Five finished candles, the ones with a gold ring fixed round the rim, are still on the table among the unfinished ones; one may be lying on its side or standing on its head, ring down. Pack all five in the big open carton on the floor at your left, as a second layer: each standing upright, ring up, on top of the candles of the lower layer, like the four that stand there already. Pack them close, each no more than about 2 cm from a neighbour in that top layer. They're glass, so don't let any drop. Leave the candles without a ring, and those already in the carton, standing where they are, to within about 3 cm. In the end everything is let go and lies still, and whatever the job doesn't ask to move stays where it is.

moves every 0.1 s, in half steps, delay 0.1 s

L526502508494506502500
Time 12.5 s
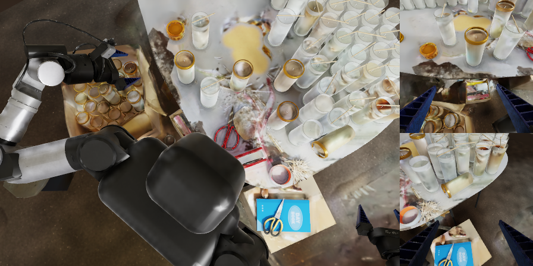C579 R638704232512558580599496488104e569652151 L441706352571558539548501412104e371665265

L552504516488510504500
L586506528483518510500
L609510535481522514500
L616510538491522522492
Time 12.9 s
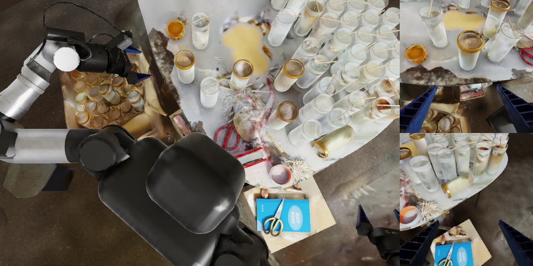C579 R638704232512558580599496488104e569652151 L455707356571566526540493408104e372658282

L610510540500522527492
L584504529506518521495
L555502523506510515500
L524502512503504508500
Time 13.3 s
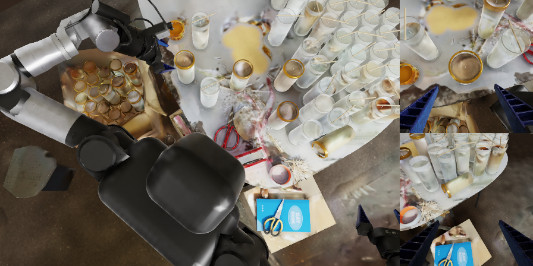C579 R638704232512558580599496488104e569652151 L475709363562576517527499404096e383646308

L507500502
hold
hold
L514520505
L526538508
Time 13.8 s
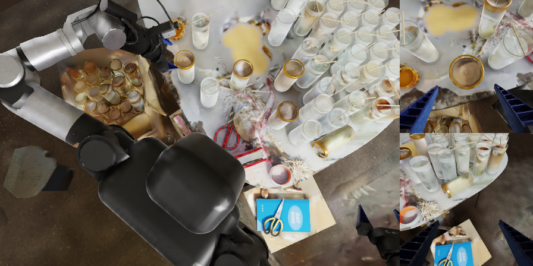C579 R638704232512558580599496488104e569652151 L478709364561577517526500404096e386645312

L534550505
L535552506
L532548506
L526542505
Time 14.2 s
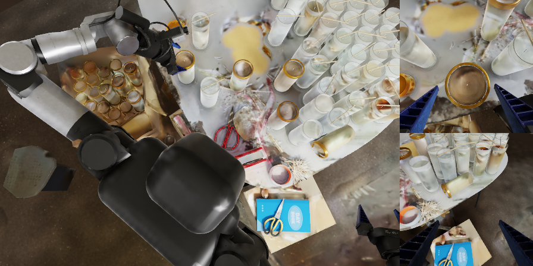C579 R638704232512558580599496488104e569652151 L485719366561577517526501404096e391643318

L514524502
L504508499
L500502500
hold
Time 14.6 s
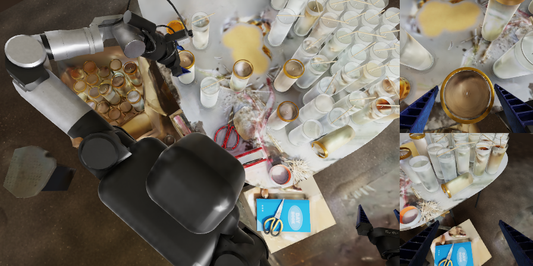C579 R638704232512558580599496488104e569652151 L487723366561577517526500404096e395643321

hold
L500500500498500501460
L500500500498500501460
L502500499500500500460
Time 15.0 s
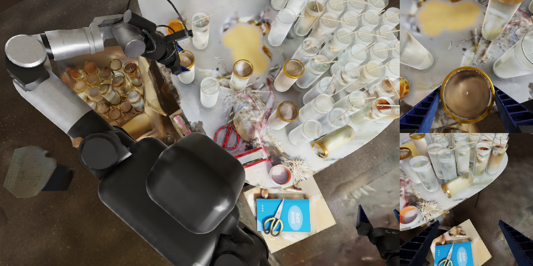C579 R638704232512558580599496488104e569652151 L487723366561578517527500404074e395643321

L502498499500500500460
L502498499500500500460
L500498500500500500460
L500474500
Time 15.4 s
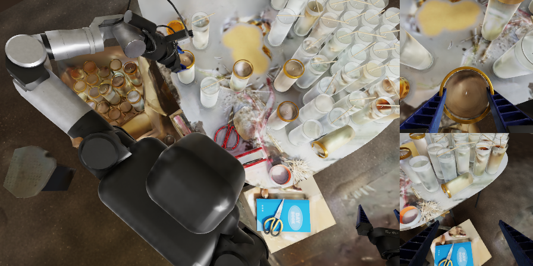C579 R638704232512558580599496488104e569652151 L487723366561578517526500404065e395643321

L500450500
L481414504502486496490
L455396504504472495490
L427404500505460496490
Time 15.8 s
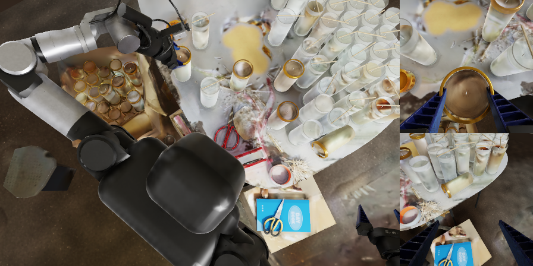C579 R638704232512558580599496488104e569652151 L482712366558579520534499406065e390643316

L412414493503452498490
L391454492504444499490
L381490495506436498490
L374532489501436502490
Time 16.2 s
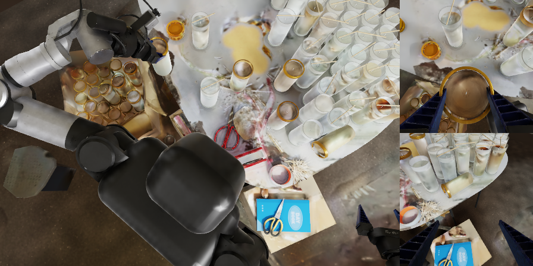C579 R638704232512558580599496488104e569652151 L460700365546578543569499427065e378649299

L382550489501440502490
L389568489500442500490
L396580488500444500490
L402590486500446500490
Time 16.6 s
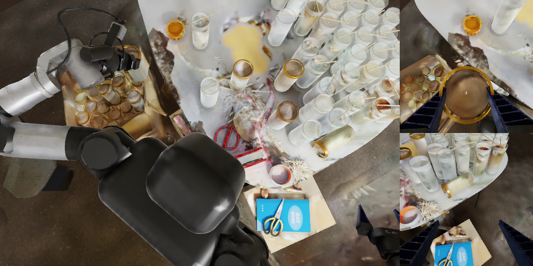C579 R638704232512558580599496488104e569652151 L434712364521578559594500466065e372653282

L407596483500446500490
L414602482499448498490
L418604484499450498490
L419606486497450500490
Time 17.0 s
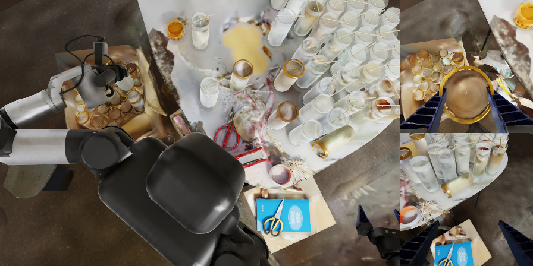C579 R638704232512558580599496488104e569652151 L414732361496577563600500507065e371658277

L420608487497448500490
L423606491500450500490
L423604491500452500490
L437584493500460500490
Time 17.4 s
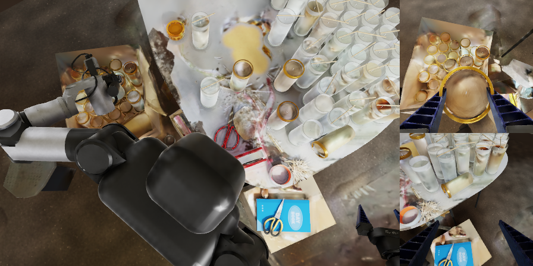C579 R638704232512558580599496488104e569652151 L397754358472578556590500544065e371671280

L452562496500466500490
L472552503502478499490
L484554505501486502490
L492576506501492502490
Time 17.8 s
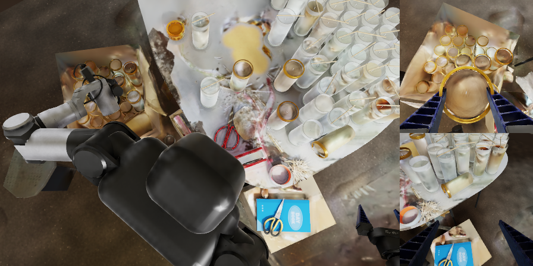C579 R638704232512558580599496488104e569652151 L388769357461578549578500562065e374684281

L496596505
L497606500
L498604501
L500602503
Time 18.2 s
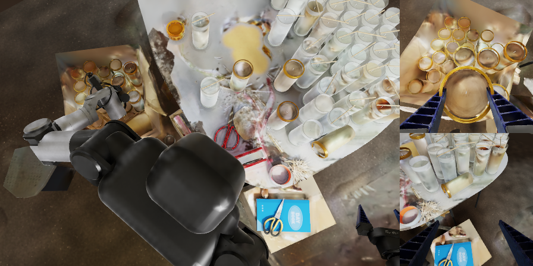C579 R638704232512558580599496488104e569652151 L387789357460578548577500564065e380698281

L500600503
L497576502
L496554501
L496524505
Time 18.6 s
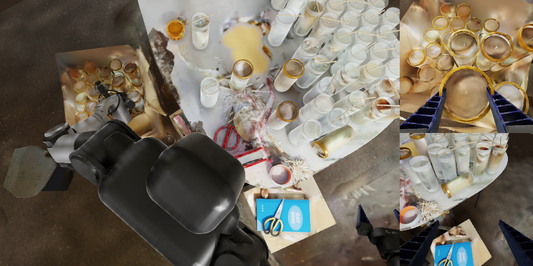C579 R638704232512558580599496488104e569652151 L387807357460578548577500564065e387709281

L500506503
L499496506
L501496504
L501498504
L499498506
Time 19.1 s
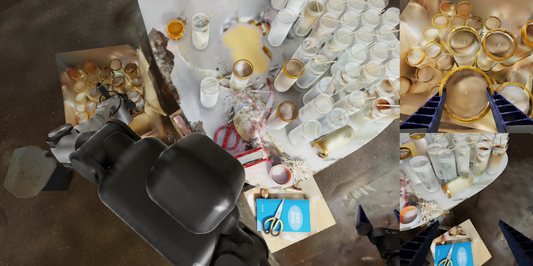C579 R638704232512558580599496488104e569652151 L387810357460578548577500564065e389711281

L500498503
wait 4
L499512516
L499526528
L502532536
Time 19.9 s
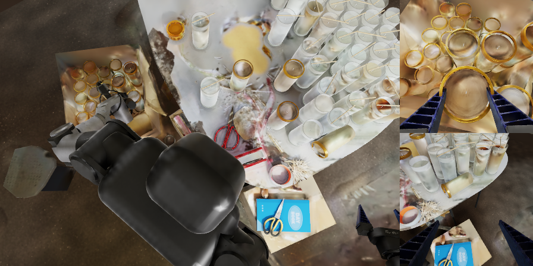C579 R638704232512558580599496488104e569652151 L386811360459577548577500564065e391712283

L504536535
L501536532
L500536527
L498532514
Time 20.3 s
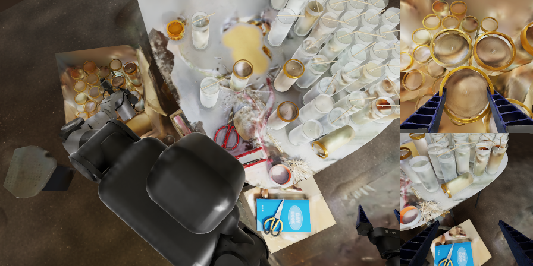C579 R638704232512558580599496488104e569652151 L387818367460578549577500564065e397716288

L501526504
L502514499
L502506499
L502506496
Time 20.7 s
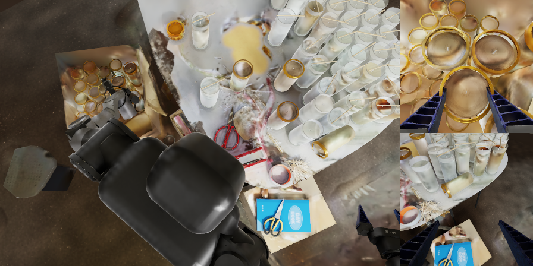C579 R638704232512558580599496488104e569652151 L387821369459577549577500564065e401718291

L502506496
L504506495499498498519
L504506495499498498519
L504506495499498498515
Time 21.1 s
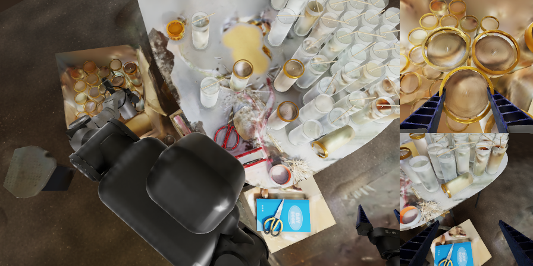C579 R638704232512558580599496488104e569652151 L387821369459577549577500564074e401719291

L502504496
L503502498
L502502499
hold
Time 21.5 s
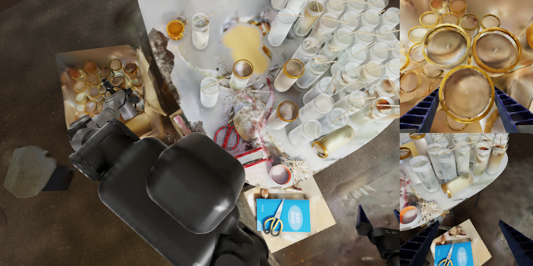C579 R638704232512558580599496488104e569652151 L387822368459578548576500565082e401719291

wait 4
L505486494
L510472487
L510460487
L512454486
L524440489499504498500
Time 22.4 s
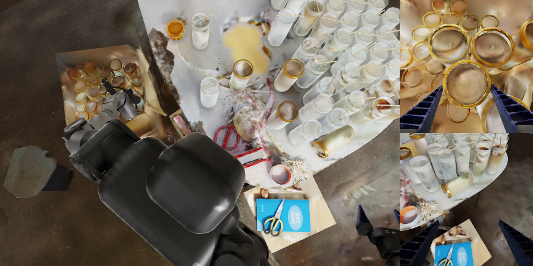C579 R638704232512558580599496488104e569652151 L389816365459578548576500565082e397717288

L536428491
L552402496498506497500
L568388494495508494500
L575376503496510495507
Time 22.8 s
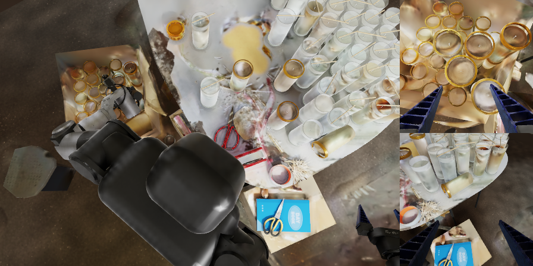C579 R638704232512558580599496488104e569652151 L398800362462580546577501563082e391712285

L577378502496510495507
L575382506498512494507
L573390507498514494500
L570398507498516497505
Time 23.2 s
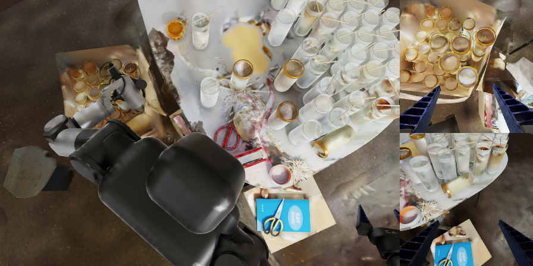C579 R638704232512558580599496488104e569652151 L413776361468584544582501558090e388707289

L569402505499520498500
L578396504502526499500
L587388502502530499500e506452578
L592386503504538499500e505428589
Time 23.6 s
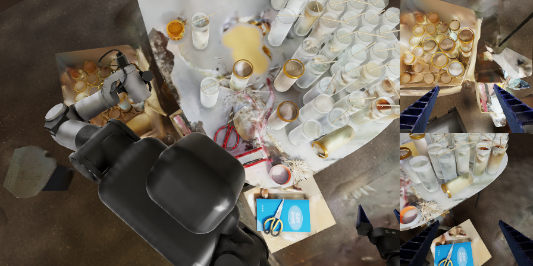C579 R638704232512558580599496488104e569652151 L429756361476585546590501545094e390703300

L591388501506542501500
L596394495506546501500
L598394497508552501500e524414572
L602402489510554500500
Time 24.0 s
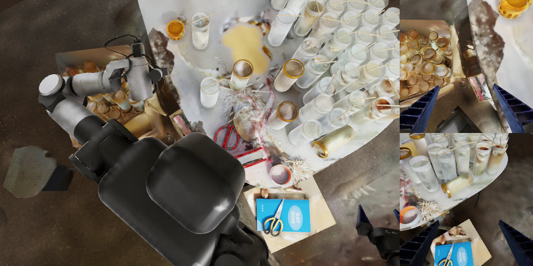C579 R638704232512558580599496488104e569652151 L449734360492584553599500514094e393687318

L607406482509556498500
L613418470507560500500e539426548
L616424465509562498500e540420543
L614442455509562498500
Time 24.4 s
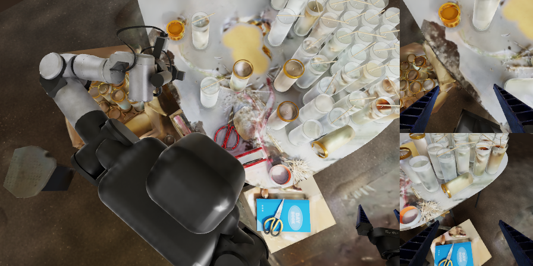C579 R638704232512558580599496488104e569652151 L472716354517582555596500471094e401673329

L613454447506560495500
L617468439505556496500e568484534
L620474440505550496500e582484536
L623482440503544498500
